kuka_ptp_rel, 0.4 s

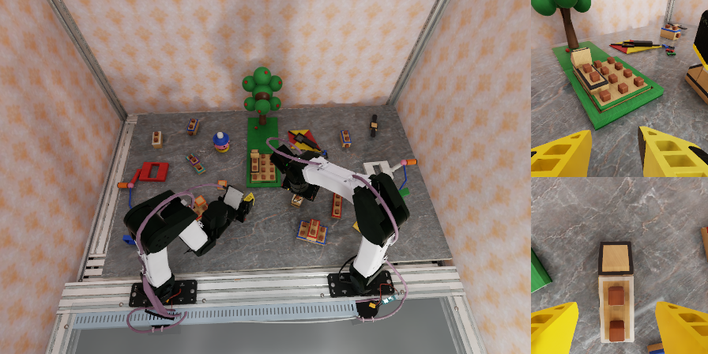R joints 36 101 72 -53 18 65, 306 -145 71, 28 -18 -94, -50 -86 2, 62. L joints -42 107 19 73 -12 -3, 302 50 63, 81 -53 -25, -55 -84 0, 36. Camera -175 4 956, 52 -3 -85, -5 -100 0

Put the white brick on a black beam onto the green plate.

R: PTP_REL {A1 -0.17, A2 1.41, A3 -2.09, A4 3.47, A5 0.09, A6 -0.31}
R: GRIP(61.5)
L: PTP_REL {A1 -0.03, A2 0.16, A3 0.07, A4 -0.01, A5 -0.46, A6 -0.01}
L: GRIP(36.7)
